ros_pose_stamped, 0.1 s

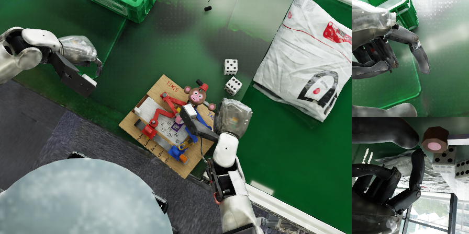R 498 -53 70, 43 19 -88, 89 6 45, 4, tips 88 108 102, 39 125 127, 15 103 70, -4 109 76, -20 104 68. L 375 314 166, -26 -16 -95, -89 43 17, 38, tips 96 -102 97, 41 -150 135, 15 -102 70, -3 -112 70, -17 -107 70. Camera 141 -94 1157, 24 13 -96, 47 -88 0
right_pose: {position: {x: 0.4977, y: -0.0530, z: 0.0705}, orientation: {x: 0.648, y: 0.722, z: 0.223, w: 0.098}}
right_gripper: {position: 0.0042}
right_thumb: {thumb_x: 0.0878, thumb_y: 0.1080, thumb_z: 0.1022}
right_index: {index_x: 0.0390, index_y: 0.1252, index_z: 0.1271}
right_middle: {middle_x: 0.0148, middle_y: 0.1032, middle_z: 0.0696}
right_ring: {ring_x: -0.0036, ring_y: 0.1087, ring_z: 0.0762}
right_little: {little_x: -0.0196, little_y: 0.1044, little_z: 0.0681}
left_pose: {position: {x: 0.3751, y: 0.3138, z: 0.1657}, orientation: {x: 0.533, y: -0.832, z: -0.001, w: 0.154}}
left_gripper: {position: 0.0385}
left_thumb: {thumb_x: 0.0958, thumb_y: -0.1024, thumb_z: 0.0967}
left_index: {index_x: 0.0409, index_y: -0.1496, index_z: 0.1345}
left_middle: {middle_x: 0.0152, middle_y: -0.1016, middle_z: 0.0699}
left_ring: {ring_x: -0.0026, ring_y: -0.1120, ring_z: 0.0702}
left_little: {little_x: -0.0170, little_y: -0.1070, little_z: 0.0700}

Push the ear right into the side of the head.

right_pose: {position: {x: 0.4982, y: -0.0501, z: 0.0700}, orientation: {x: 0.649, y: 0.721, z: 0.223, w: 0.097}}
right_gripper: {position: 0.0031}
right_middle: {middle_x: 0.0148, middle_y: 0.1032, middle_z: 0.0697}
left_pose: {position: {x: 0.3752, y: 0.3139, z: 0.1656}, orientation: {x: 0.533, y: -0.832, z: -0.001, w: 0.154}}
left_gripper: {position: 0.0430}
left_thumb: {thumb_x: 0.0956, thumb_y: -0.1029, thumb_z: 0.0966}
left_index: {index_x: 0.0409, index_y: -0.1487, index_z: 0.1344}
left_middle: {middle_x: 0.0152, middle_y: -0.1016, middle_z: 0.0701}
